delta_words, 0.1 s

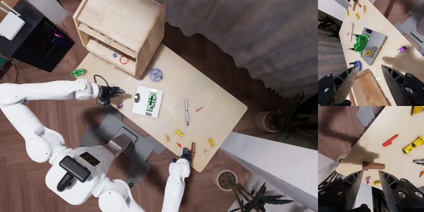R 210 1201 -273, 38 92 9, -12 -5 99, 40. L -253 1115 137, 63 78 0, -75 60 -28, 57. Camera 1280, 0 100 5, 100 0 0

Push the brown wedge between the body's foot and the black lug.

R right 6 down 2 near 5 tipnear 1 cw 3 tipleft 1 open 1 L right 0 tipaway 0 open 1
